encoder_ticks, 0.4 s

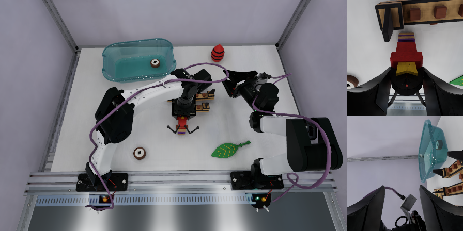R joints 2 81 22 58 -22 90, 372 -192 207, 91 42 -1, -2 0 -100, 51. L joints -54 120 103 -67 -11 -50, 249 -18 94, 22 3 -98, -4 -100 -4, 44. Camera -165 17 872, 48 0 -88, -1 -100 -1
2071,2969,2301,2706,1792,3067,51,1438,3412,3220,1288,1921,1478,44

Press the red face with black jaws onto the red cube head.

2071,2969,2301,2706,1792,3067,52,1453,3391,3140,1336,1937,1433,30
